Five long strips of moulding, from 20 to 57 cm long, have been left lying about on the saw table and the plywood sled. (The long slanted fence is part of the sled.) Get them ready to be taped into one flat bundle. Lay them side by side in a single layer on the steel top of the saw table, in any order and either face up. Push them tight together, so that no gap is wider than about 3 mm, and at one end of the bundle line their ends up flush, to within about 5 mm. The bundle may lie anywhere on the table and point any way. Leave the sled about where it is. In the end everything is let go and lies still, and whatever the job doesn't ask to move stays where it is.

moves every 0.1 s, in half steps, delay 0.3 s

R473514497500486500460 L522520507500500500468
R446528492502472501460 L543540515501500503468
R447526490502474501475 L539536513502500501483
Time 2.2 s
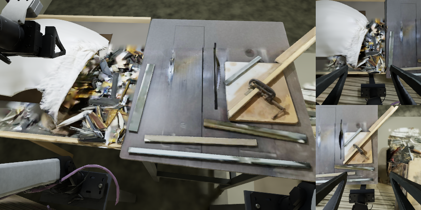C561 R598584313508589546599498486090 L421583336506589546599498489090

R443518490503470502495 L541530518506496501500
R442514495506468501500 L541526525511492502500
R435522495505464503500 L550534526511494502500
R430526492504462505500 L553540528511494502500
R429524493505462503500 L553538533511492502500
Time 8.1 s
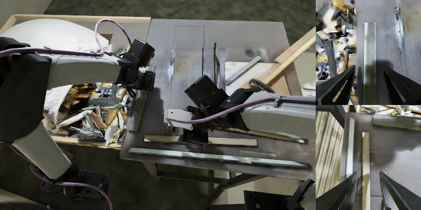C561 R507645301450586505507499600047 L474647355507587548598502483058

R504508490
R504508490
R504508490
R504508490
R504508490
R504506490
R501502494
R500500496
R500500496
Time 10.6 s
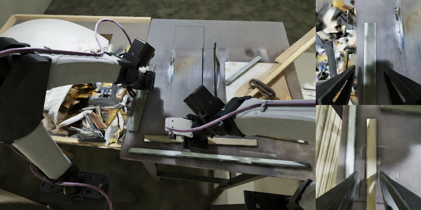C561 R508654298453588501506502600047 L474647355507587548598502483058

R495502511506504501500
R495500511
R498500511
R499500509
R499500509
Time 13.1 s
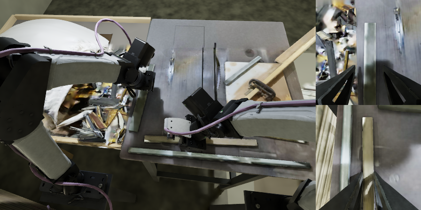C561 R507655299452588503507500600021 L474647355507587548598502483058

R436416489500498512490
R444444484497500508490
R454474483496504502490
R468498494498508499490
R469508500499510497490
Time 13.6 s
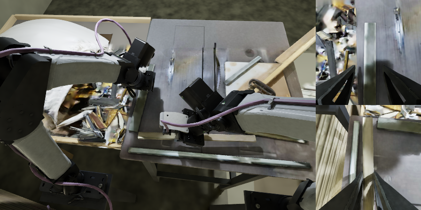C561 R500643297448585501504501600021 L474647355507587548598502483058

R468506506503508499490
R473498514505508503490
R477494518508506505490
R478494520508506505490
R482498514507504504490
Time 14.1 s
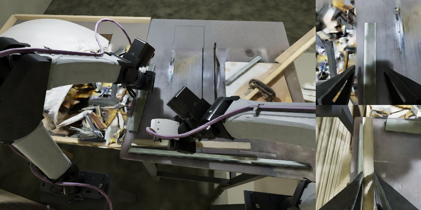C561 R498648294452588500508504600021 L474647355507587548598502483058

R485504512505502503490
R487504509
R490500508
R491496506
R492494505
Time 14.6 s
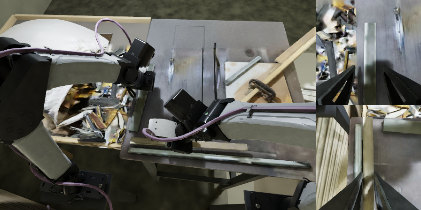C561 R496650296452588503510502600022 L474647355507587548598502483058

R493494503
R493494503
R494494501
R494494501
R494494501
R494494501
R495494504
R496496502
R496496502
R496496502
R496496502
R497496501
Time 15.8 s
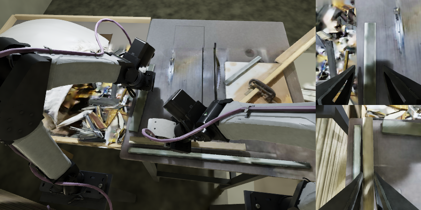C561 R495650296451587504510501600022 L474647355507587548598502483058

R499496502
R499496502
R499496502
R499496502
R499496502
R499496502
R499496502
R499506502502502501490 L500514500
R499514502 L502526501498502499500
R499516502 L503530499
R497518501501502498490 L503532499
R497518501 L501528498
R499520502 L499528497
R500518500 L497530493
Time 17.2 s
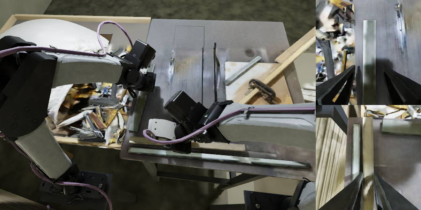C561 R495651296451587505511500599022 L475650355507588547598502482058

R500518500 L497530493499502497500
R500518500 L497528493
R500516500 L498526496
R500512500 L496520495
R500508500 L495514497
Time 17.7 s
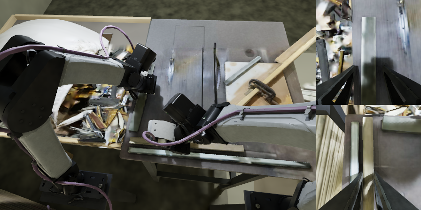C561 R495653296451587506511500599022 L475653355508588547598501482058

R500508500 L493512496
R501508498 L493510496
R501508498 L493512493
R503508499 L493512493
R503508499 L492512495
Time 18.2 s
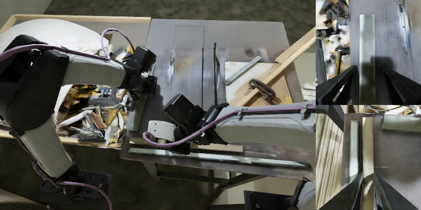C561 R495654297451587506511499599022 L476654356509588548598500481058

R501508498 L492512495
R501508498 L492512495
R501508498 L493512493
R503508499 L493512493
R503508499 L493510493
R501506498 L493508496
R501504498 L493508496
R501506498 L494508494
R501504498 L496508495
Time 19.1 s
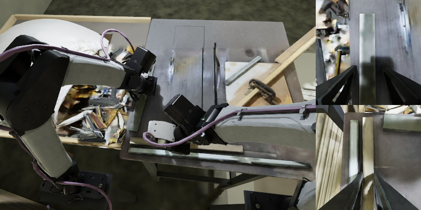C561 R495654296451587506511500599022 L476655355509587548598500481058

R501506498 L496508495
R501504498 L493508496
R501504498 L493508496
R501506498 L493508496
R501506498 L496508495
R501504498 L494508494
R501506498 L496506495
R501506498 L497506498
R501506498 L497504498
R501504498 L497504498
R501504498 L497504498
R501504498 L497504498
R501504498 L497504498
R501504498 L498504496
R501504498
L497504498
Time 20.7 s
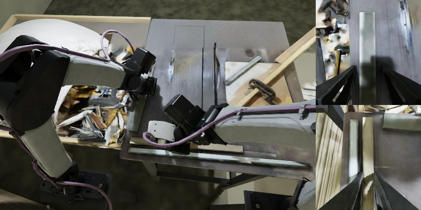C561 R495654296451587506511500599022 L475655355509588547598500481058

L498504496
L498504496
L498504496
L498504496
R500500500500500500514 L498504496499500502463
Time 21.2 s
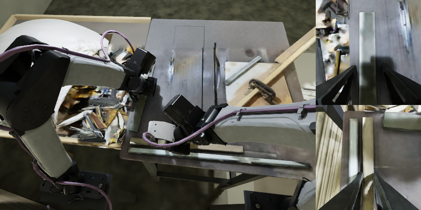C561 R495655296452587506511500599022 L475655355510587548598500481058

R500500500500500500506 L498504496499500502463
L498502496499500502480
L497502498497500501488
L497502498497500501488
L498504496497500501488
L498502496
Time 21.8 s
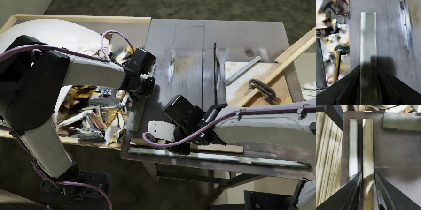C561 R495655296451587506511500599028 L475655355509587548598500481033

R495478504504500505500 L498478496
R490456508508500510500 L498456496499498502490
R487444509511500512500 L506428487499506502490
R486432510512500515500 L513402480502514501490
R489440510510500514500 L516400486506514499490
R515440510506502509500 L531410481507522497490
R542434512503502507500 L535434475506528499490
R555432511 L533450469503530499490
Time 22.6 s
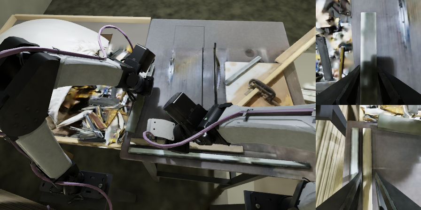C561 R493649297447584509511496599028 L475648352509589545597502477033

R569440510498500503500 L533456469504532498490
R578456499496496502500 L533458469507532497490
R589468494493494500500 L536462466507534497490
R565476491494492501500 L526470474507526497490
R560476490495492504500 L526470474505526496490
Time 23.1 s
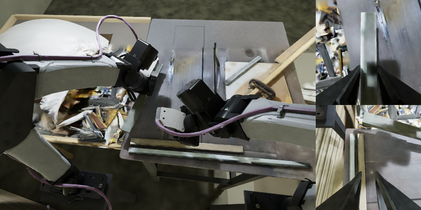C561 R503639301445583513516495599028 L480643347516589543592502461033

R566478489497490505500 L526470474505528496490
R582478490497492505500 L532466468505532496490
R588474496499494506500 L537466464507534497490
R585476492497492508500 L536468461507534497490
R582478490496490507500 L534470460505534496490
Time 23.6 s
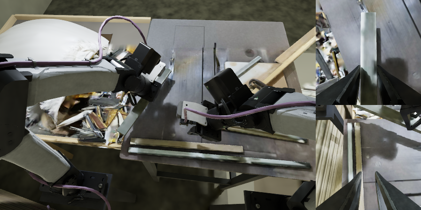C561 R518636303446583513518497598028 L484642341523589540584503446034

R581480487497490508500 L533470462505534496490
R579478486499490509500 L533468462505536496490
R577476487501490510500 L533468462505536496490
R575480486499490509500 L534470460505536496490
R574484487500490507500 L533470459505536496490
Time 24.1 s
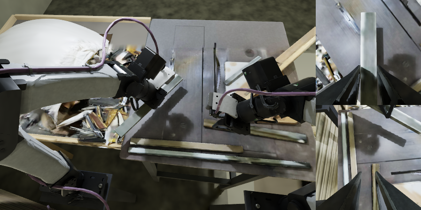C561 R537634307445583514523498597028 L490641334530589535571503430034

R571482492500490507500 L533470459505534496490
R563502497501490506500 L534470457505536496490
R557522500501490503500 L534470457503536495490
R547534496499490502500 L533468459503536495490
R525550494500490500500 L537466455503540495490
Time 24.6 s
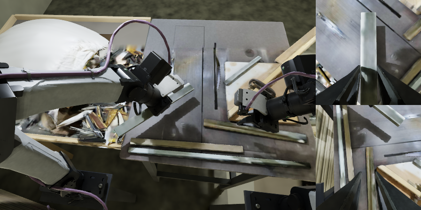C561 R555635308446582516526498597028 L495641327536589528555504416034

R507564493499492497500 L543464449503544495490
R498546492501492498500 L551462445504550493490
R500522500503494499500 L557458446504552493490
R500498507507496500500 L559462447504552493490
R499494502 L558472444501554494490
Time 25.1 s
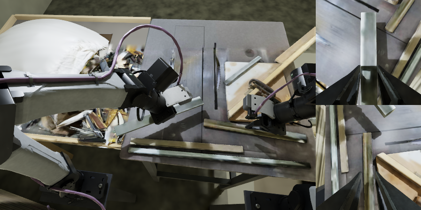C561 R561646307447584511524502597028 L500641318539590517533504406034

R499496497 L547502451499548494490
R499496494 L536522461496540495490
R498496492 L531526472497530493490
R498496492 L530518479499524490490
R499496490 L525514483499518490490
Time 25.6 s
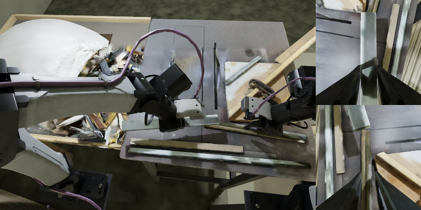C561 R561646309447584514523498597028 L508642308543590505504503400034

R499496490 L521510489499512490490
R499496490 L518508494499508490490
R499496490 L515508495498506492490
R499496490 L515506495498506492490
R499496490 L514506497498506492490
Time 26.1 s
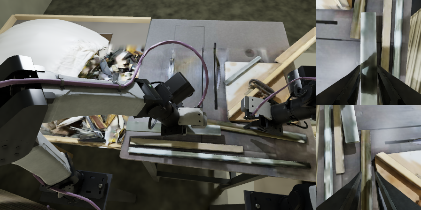C561 R561646309447584514523498597028 L510647306544590500495503400034

R498496492 L514508497498506492490
R497496493 L514502497498504492490
R498496496 L514496497498504492490
R499496497 L513490499498502492490
R499496497 L511490497497502493490
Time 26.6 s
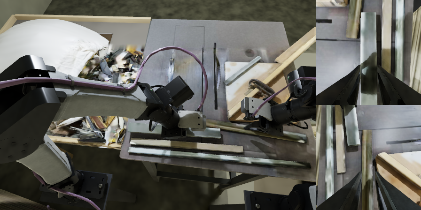C561 R561647308447584513522499598028 L510651306545590499493502400034

R498496499 L509490496497502493490
R498496499 L509490496499502494490
R498496499 L509490496
R498496499 L509490496
R498496499 L508490498
R498496499 L508490498
R500496500 L507490500
R500496500 L506492499
R500496500 L506492499
R498496499 L506492499
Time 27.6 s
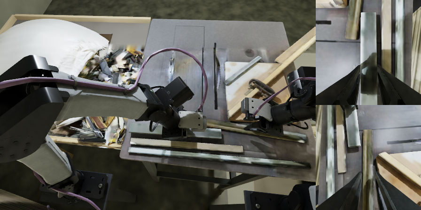C561 R561647308447584513521499598028 L511651306546589498492502400034

R498496499 L504492500
L504492500
L504494500
L504494500
L504494500
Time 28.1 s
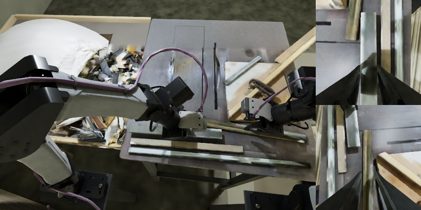C561 R561646308447584513521499598028 L511651306547588498492502400034

L503494499
L503494499
L502494501
L502494501
R499514502497500501511 L504502500499502497490
R499526502497500501511 L506508499
R499532502498502499507 L506512499
R501536503 L504518498498502499490
R502532508 L501518498
R503528511 L503516499
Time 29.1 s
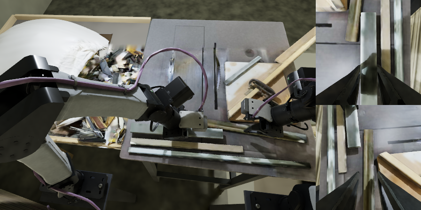C561 R561648307447584512521500598038 L512651306548588498491502400034

R503528511 L504512498498502499490
R502526508 L504512498
R502528508499502497500 L502512497498504499490
R502524508 L501512498
R502520508 L501510498
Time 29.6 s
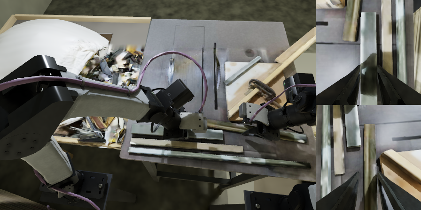C561 R561652307447584512521499598038 L513653305548587497491501400034

R503516507 L500506500
R502514504 L498506499
R502512504 L498504499
R501512503 L498504499
R501512503 L498504499
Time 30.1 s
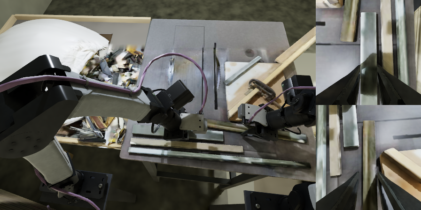C561 R561654307447584513522499598038 L513654305549587496490501401034

R501512503 L498504499
R502512501 L498504499
R502512501 L498504499
R502512501 L498504499
R501512503
R501512503
R502510501
R503508502
R503508502
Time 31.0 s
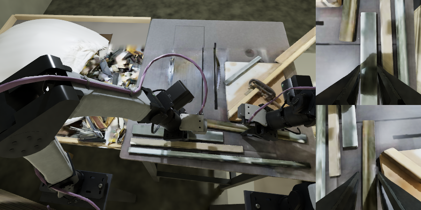C561 R561655307447584513522499598038 L513655305549587495489501401034

R503508502
R503508502
R503508502
R503506502
R503504502
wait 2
R501500503498500499478 L499500502500500500514
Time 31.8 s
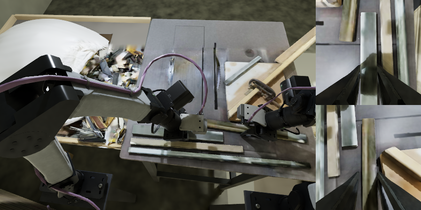C561 R561655307447584512522500597038 L513655305549587495489501401034

R499500502498500499478 L499500502500500500506
R501500503500500500487
R501500503500500500487
R501500503501500498487
hold
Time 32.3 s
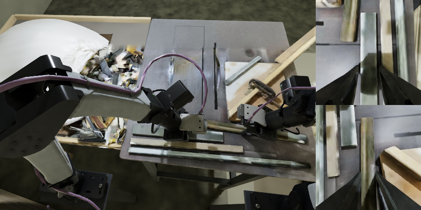C561 R561655307447584512523500597029 L513655305549587495489501401039

hold
L505478503504500493500
L512456507507500488500
L515440510510500485500
L517426511510500480500
L501412513508498484500
L482404514505496489500
L472414511503496495500
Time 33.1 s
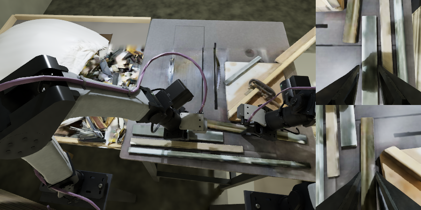C561 R561655307448584512523500597029 L514651306552585497489503401039

R501474503502498501490 L447408514499496497500
R499450502 L427402518499496497500
R491410504502498504490 L404398525498494499500
R481376504505498508490 L395396524498494499500
R457386501502496508490 L403414515497498498500
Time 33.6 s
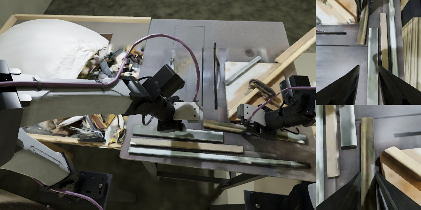C561 R561655307448585512523501597029 L506637310555583501494505400039

R436410493495496511490 L410432505496500500500
R420436485488496511490 L418444499494502501500
R444458488488502511490 L446456492496504500500
R441462501494504510490 L448452496
R432468507498504511490 L442450499498504496500
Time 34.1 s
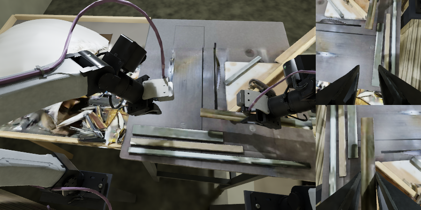C561 R553638310447584513517496599029 L487624317556583504502504400039

R413468514501500510490 L426442508499500497500
R438470520504502509490 L450450502
R440474528504504509490 L448456496499504497500
R433480529502504508490 L439462495498504496500
R414484529502500508490 L421460505498500496500
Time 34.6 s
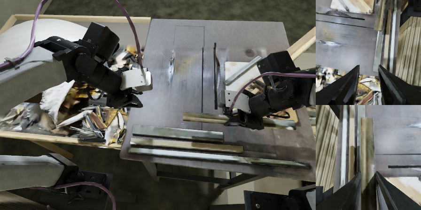C561 R539634308445583507512500599029 L474618321556583505506502400039

R405482531501498510490 L423464506499500497500
R408480534504500509490 L434472499498504496500
R408478537504502509490 L441480496498506496500
R408484534504502509490 L454484495495506497500
R407490536502502508490 L465484492497506498500
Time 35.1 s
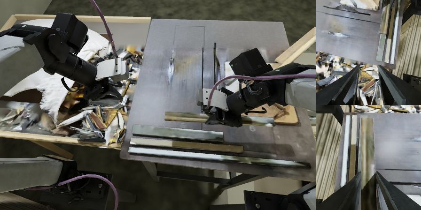C561 R524635310444583504509502600029 L460614325556582508511502401039

R408494534503502507490 L473482490498506496500
R421512533502504504490 L486482489498506496500
R436522531504506505490 L496484488498504496500
R451530529503508502490 L505484489498504496500
R460524529505508503490 L505482489
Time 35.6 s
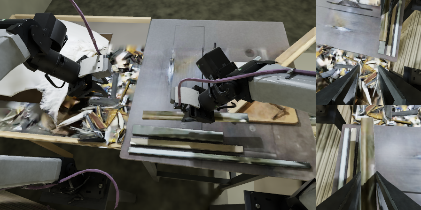C561 R506638313444583502506502600029 L450614327556583507511501401039

R467508527506506506490 L505484489
R476502527507504507490 L505484489
R481500526507504507490 L505484489
R486504522506504506490 L505484489
R487508518504502505490 L505482489
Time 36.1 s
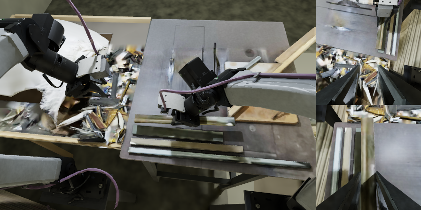C561 R501645314446584502509503600029 L450614327556582506509501400039

R490510513504502505490 L505484489
R491512511 L505484489
R493512507 L504484490
R494512506 L504484490
R497510505 L504484490
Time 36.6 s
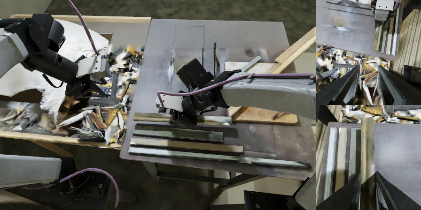C561 R500647316446584505510500599029 L450614327556582506509501400039

R495504504 L506484490
R495500504 L506484490
R497500505 L505484492
R498500503 L504486493
R496500502 L504486493
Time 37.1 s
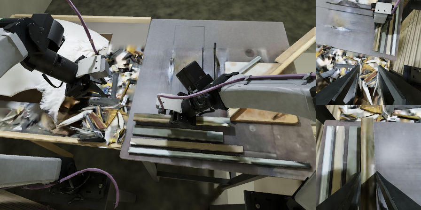C561 R500649316446584506511500599029 L450614326557582506509501400039

R498500503 L504488493
R498500503 L504488493
R498500503 L504488493
R498500503 L504488493
R498500503 L504488493
L503490495
L503492495
L502494497
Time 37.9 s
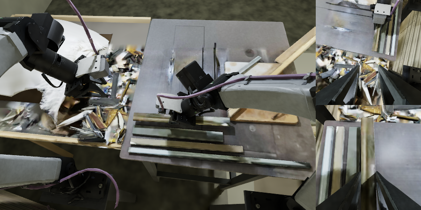C561 R500649317446584506511499599029 L451613326557582505509500400039

L502496497
R497498498 L501496498
L501496498
L501496498
L501496498
